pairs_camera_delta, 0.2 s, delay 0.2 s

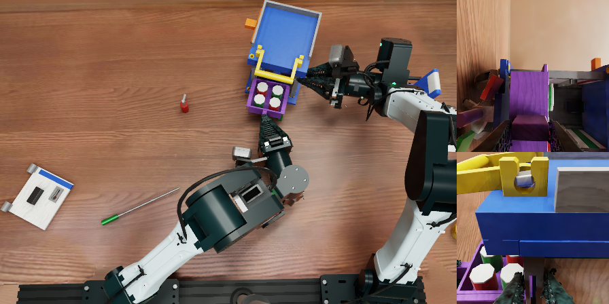R 169 -166 858, -95 -18 25, 25 -92 30, 12. L 83 -71 892, -26 -91 31, -2 -31 -95, 22. Camera 899, 0 -33 -95

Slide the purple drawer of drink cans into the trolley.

R: rotation rx=+0.0 ry=-0.1 rz=-0.1 grip=-11 | L: position x=+4 y=-4 z=+2 rotation rx=+0.0 ry=+0.1 rz=+1.9 grip=-12
